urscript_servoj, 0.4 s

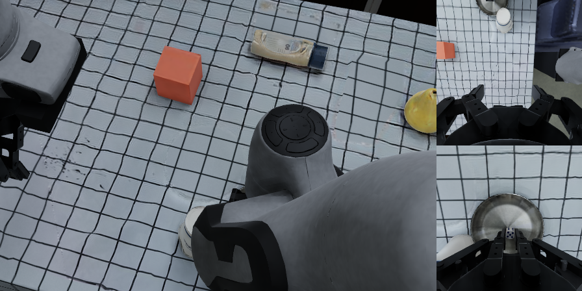R joints 32 13 -2 -149 1 162 -15, 379 -36 31, 0 0 -100, -1 -100 0, 15. L joints 0 -40 1 -154 0 113 46, 325 253 288, -3 -1 -100, -100 0 3, 85. Camera 124 -24 844, 41 11 -91, 27 -96 0
servoj([0.5498, 0.2192, -0.0390, -2.6030, 0.0137, 2.8193, -0.2689]) # right
rq_move(210) # right
servoj([0.0076, -0.6917, 0.0098, -2.6895, -0.0070, 1.9670, 0.8005]) # left
rq_move(0) # left

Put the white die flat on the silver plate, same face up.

servoj([0.5611, 0.2383, -0.0393, -2.5915, 0.0325, 2.8263, -0.2643]) # right
rq_move(255) # right
